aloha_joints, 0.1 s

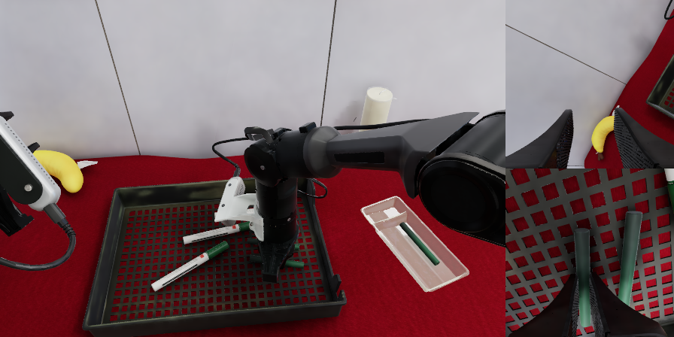R joints 35 135 -95 -3 58 -36, 347 -47 17, -3 -2 -100, 97 -25 -2, 8. L joints -10 59 -35 26 1 34, 337 249 312, 92 -18 -34, -38 -47 -79, 34. Camera -16 6 570, 73 -4 -69, -8 -100 -3
[-0.179, 1.034, -0.617, 0.445, 0.020, 0.589, 0.34, 0.612, 2.356, -1.652, -0.057, 1.009, -0.632, 0.08]

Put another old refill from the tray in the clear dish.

[-0.179, 1.034, -0.617, 0.445, 0.020, 0.589, 0.34, 0.599, 2.194, -1.595, -0.051, 1.044, -0.588, 0.00]
